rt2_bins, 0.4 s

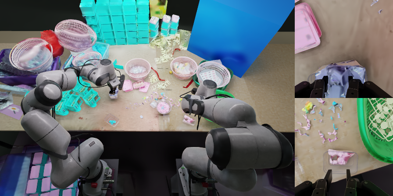R 350 -331 129, 0 0 -100, -34 -94 0, 31. L 593 249 38, 0 1 -100, -99 14 0, 36. Camera -142 -14 1146, 52 0 -85, 0 -100 0

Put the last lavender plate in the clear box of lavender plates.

0 128 128 128 128 128 128 167 117 115 162 127 128 146 152
